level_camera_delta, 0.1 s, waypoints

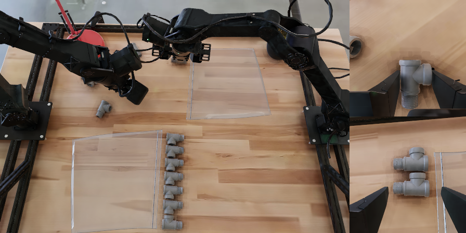R 30 697 520, 1 89 46, 100 3 -8, 62. L -141 732 423, 24 91 33, 80 0 -60, 35. Camera 749, 1 92 39, 100 -1 0

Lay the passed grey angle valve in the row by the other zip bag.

R513452467512475543499 L522430500492474465465
